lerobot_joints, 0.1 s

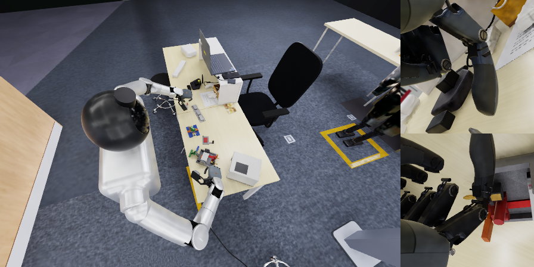R joints -42 -34 67 -82 30 26 -29, 322 -159 71, -31 13 -94, 40 92 0, 38, tips 22 90 51, 6 152 133, -22 87 78, -43 102 82, -63 120 75. L joints -34 54 -58 -55 -37 -1 -3, 422 569 49, 5 38 -92, -99 12 0, 31, tips 20 -59 61, 15 -135 136, -18 -101 59, -38 -117 63, -56 -130 67. Camera 177 -462 1081, 19 52 -83, 94 -34 0
{"right_j1.pos": -42.2, "right_j2.pos": -33.9, "right_j3.pos": 67.4, "right_j4.pos": -82.3, "right_j5.pos": 30.2, "right_j6.pos": 25.8, "right_j7.pos": -28.8, "right_grip.pos": 37, "right_thumb_x.pos": 21.8, "right_thumb_y.pos": 89.6, "right_thumb_z.pos": 50.5, "right_index_x.pos": 6.5, "right_index_y.pos": 151.8, "right_index_z.pos": 132.5, "right_middle_x.pos": -22.4, "right_middle_y.pos": 86.5, "right_middle_z.pos": 78.2, "right_ring_x.pos": -43.2, "right_ring_y.pos": 102.2, "right_ring_z.pos": 81.5, "right_little_x.pos": -62.8, "right_little_y.pos": 119.5, "right_little_z.pos": 75.4, "left_j1.pos": -34.4, "left_j2.pos": 53.8, "left_j3.pos": -57.5, "left_j4.pos": -54.6, "left_j5.pos": -36.9, "left_j6.pos": -1.4, "left_j7.pos": -3.3, "left_grip.pos": 30, "left_thumb_x.pos": 20.0, "left_thumb_y.pos": -58.6, "left_thumb_z.pos": 60.7, "left_index_x.pos": 14.6, "left_index_y.pos": -135.5, "left_index_z.pos": 136.3, "left_middle_x.pos": -18.1, "left_middle_y.pos": -101.5, "left_middle_z.pos": 58.8, "left_ring_x.pos": -37.5, "left_ring_y.pos": -117.3, "left_ring_z.pos": 63.5, "left_little_x.pos": -55.6, "left_little_y.pos": -129.6, "left_little_z.pos": 67.2}

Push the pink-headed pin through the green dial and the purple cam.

{"right_j1.pos": -42.2, "right_j2.pos": -33.9, "right_j3.pos": 67.4, "right_j4.pos": -82.3, "right_j5.pos": 30.2, "right_j6.pos": 25.8, "right_j7.pos": -28.8, "right_grip.pos": 39, "right_thumb_x.pos": 21.8, "right_thumb_y.pos": 90.0, "right_thumb_z.pos": 50.3, "right_index_x.pos": 6.5, "right_index_y.pos": 151.6, "right_index_z.pos": 132.5, "right_middle_x.pos": -22.4, "right_middle_y.pos": 86.5, "right_middle_z.pos": 78.1, "right_ring_x.pos": -43.2, "right_ring_y.pos": 102.2, "right_ring_z.pos": 81.5, "right_little_x.pos": -62.8, "right_little_y.pos": 119.5, "right_little_z.pos": 75.3, "left_j1.pos": -34.3, "left_j2.pos": 52.5, "left_j3.pos": -57.8, "left_j4.pos": -52.4, "left_j5.pos": -37.3, "left_j6.pos": -0.4, "left_j7.pos": -3.9, "left_grip.pos": 27, "left_thumb_x.pos": 20.0, "left_thumb_y.pos": -58.5, "left_thumb_z.pos": 60.6, "left_index_x.pos": 14.6, "left_index_y.pos": -135.6, "left_index_z.pos": 136.4, "left_middle_x.pos": -18.1, "left_middle_y.pos": -101.5, "left_middle_z.pos": 58.8, "left_ring_x.pos": -37.5, "left_ring_y.pos": -117.3, "left_ring_z.pos": 63.5, "left_little_x.pos": -55.6, "left_little_y.pos": -129.6, "left_little_z.pos": 67.2}
